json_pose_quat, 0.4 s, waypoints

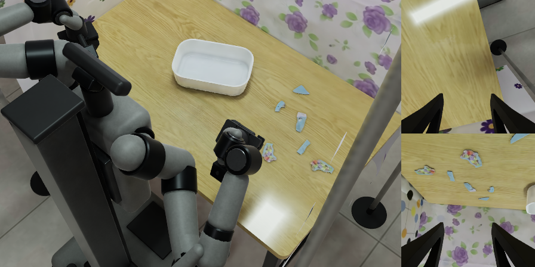R 272 -265 187, 66 -4 -75, -1 100 -7, 50. L 198 310 146, 0 0 -100, -94 34 0, 50. Base. Camera -323 -621 1260, 41 37 -84, 67 -75 0
{"right": {"position": [0.272, -0.265, 0.187], "rotation": [0.354, -0.018, 0.935, -0.030], "gripper": 0.050}, "left": {"position": [0.198, 0.310, 0.146], "rotation": [0.001, 0.574, -0.819, 0.000], "gripper": 0.050}, "base": [0.000, 0.000, 0.000]}

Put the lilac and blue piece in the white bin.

{"right": {"position": [0.272, -0.265, 0.186], "rotation": [0.353, -0.017, 0.935, -0.027], "gripper": 0.051}, "left": {"position": [0.199, 0.310, 0.146], "rotation": [0.004, 0.573, -0.820, 0.003]}, "base": [0.018, 0.007, -0.001]}
